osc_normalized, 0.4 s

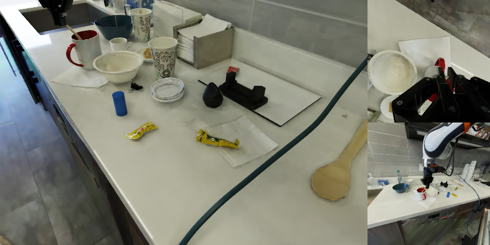R 513 253 177, -6 3 -100, -12 99 4, 11. Camera 69 -422 387, 67 40 -63, 51 -86 -1

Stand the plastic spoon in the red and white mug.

[0.038, 0.008, -0.079, -0.012, 0.094, -0.001, 0.99]
